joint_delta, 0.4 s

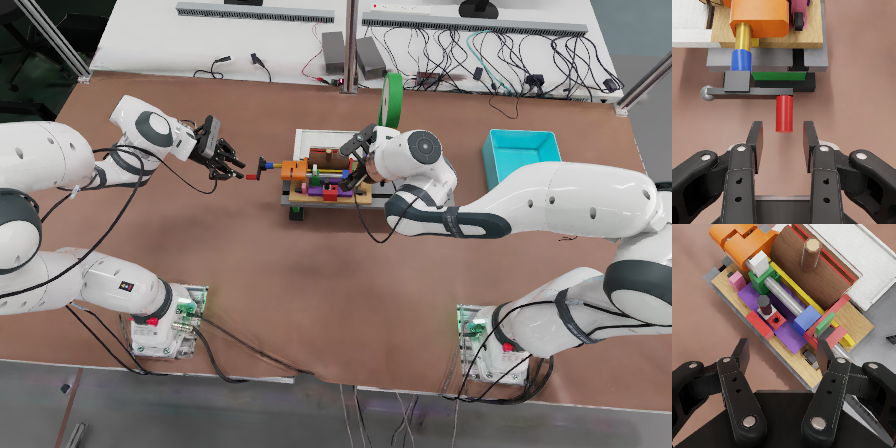R joints 38 -6 16 -138 -3 162 10, 356 -37 285, 32 38 -87, 74 -67 -2, 64. L joints -13 -16 1 -152 -57 132 117, 394 310 223, 2 -64 -76, -100 -3 0, 33. Camera -163 -22 1113, 41 2 -91, 7 -100 1

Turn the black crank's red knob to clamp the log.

R491523534534280464400500 L500500500500500500500499
